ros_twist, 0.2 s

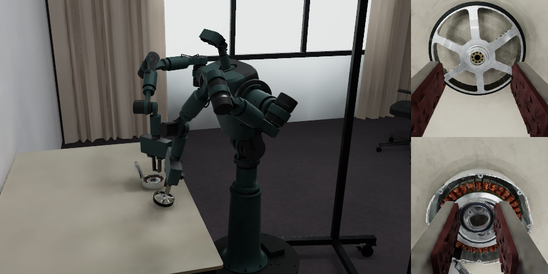R 494 -11 69, 1 0 -100, -55 83 -1, 20. L 512 193 75, 18 -24 -95, 23 95 -19, 39. Base. Camera 950 1658 844, -36 -87 -34, -92 38 0

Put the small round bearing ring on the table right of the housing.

right_twist: {linear: {x: 0.002, y: -0.002, z: 0.051}, angular: {x: -0.01, y: -0.01, z: 0.01}}
right_gripper: {position: 0.010}
left_twist: {linear: {x: -0.007, y: 0.013, z: 0.051}, angular: {x: 0.00, y: 0.00, z: 0.00}}
left_gripper: {position: 0.039}
cmd_vel: {linear: {x: 0.000, y: 0.000}, angular: {z: 0.00}}
